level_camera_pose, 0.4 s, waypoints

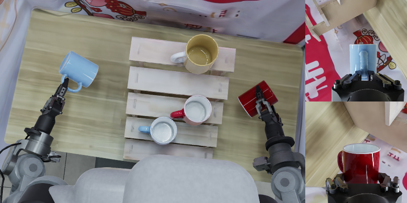R 341 1153 210, -5 48 88, -58 -73 36, 79. L -260 1113 240, 33 22 92, -52 85 -2, 15. Camera 1320, 0 99 16, 100 0 0
R585788302495548588442427536079 L435778310533522592448585498015

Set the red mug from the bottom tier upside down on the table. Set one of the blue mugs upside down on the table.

R591795316507534594415452523037 L422789315522520596417555508000
